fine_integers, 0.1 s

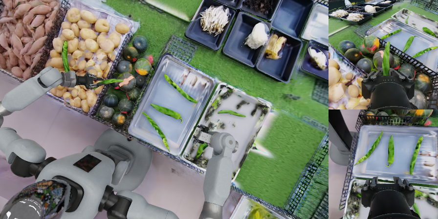R 424 -401 184, 2 30 -95, 99 10 5, 51. L 449 205 148, 38 -59 -71, -83 -56 3, 21. Camera 392 -215 1354, 6 2 -100, 44 -90 0
42393,-40098,18413,-19517,-21859,-3599,5078,44863,20541,14756,23080,-12076,9204,2134

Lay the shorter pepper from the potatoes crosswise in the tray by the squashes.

42404,-40115,18434,-19537,-21843,-3631,5148,45802,15100,13500,22233,-11143,9282,36
